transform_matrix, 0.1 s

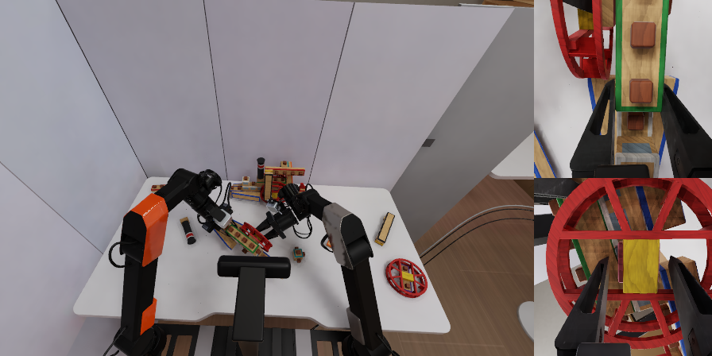R 281 5 125, -36 83 -43, -4 -47 -88, 45. L 292 95 140, -16 -59 -79, -78 57 -27, 31. Camera -100 -13 808, 70 -1 -72, 3 -100 4
right matrix: 0.930 -0.044 -0.364 0.281 0.301 -0.473 0.828 0.005 -0.209 -0.880 -0.427 0.125; gripper: 0.045
left matrix: -0.607 -0.779 -0.158 0.292 -0.574 0.567 -0.591 0.095 0.550 -0.268 -0.791 0.140; gripper: 0.031

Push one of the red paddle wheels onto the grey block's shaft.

right matrix: 0.934 -0.044 -0.355 0.284 0.294 -0.472 0.831 0.002 -0.204 -0.880 -0.428 0.126; gripper: 0.046
left matrix: -0.607 -0.777 -0.168 0.291 -0.569 0.572 -0.591 0.095 0.555 -0.263 -0.789 0.139; gripper: 0.000
